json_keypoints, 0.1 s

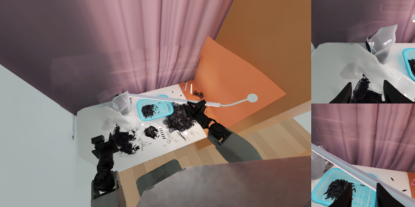R 399 -277 367, 98 9 -20, 9 -100 0, 30. L 421 192 330, 92 -8 -38, -8 -100 0, 39. Base. Head -26 58. Camera 179 27 914, 47 -22 -85, -42 -91 1
{"right": {"points": [282.4, -287.1, 391.3, 397.2, -251.7, 367.2, 401.7, -301.3, 367.2]}, "left": {"points": [310.6, 201.2, 375.5, 418.9, 162.7, 330.4, 423.9, 221.0, 330.3]}, "base": [0.0, 0.0, 0.000], "head": [-0.454, 1.007]}

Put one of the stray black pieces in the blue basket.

{"right": {"points": [282.3, -287.1, 391.0, 397.2, -252.0, 367.1, 401.6, -301.0, 367.0]}, "left": {"points": [310.6, 201.1, 375.1, 418.9, 161.9, 330.1, 423.9, 221.8, 330.1]}, "base": [9.0, 3.6, 0.014]}
